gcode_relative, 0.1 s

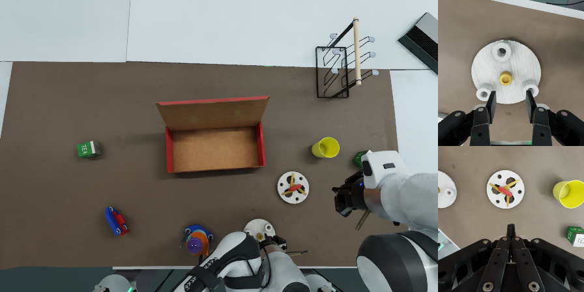R 427 -330 274, 0 0 -100, 80 -60 0, 0. L 250 -155 65, 9 0 -100, -17 99 -1, 44. Camera 458 11 882, 15 -2 -99, 1 -100 2

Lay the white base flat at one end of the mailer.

T1 G91 G1 X0.4 Y-0.3 Z0.2 A0.1 B0.1 C-0.1 S0.1
T2 G91 G1 X0.5 Y-0.5 Z-2.9 A0.1 B0.7 C1.0 S43.3
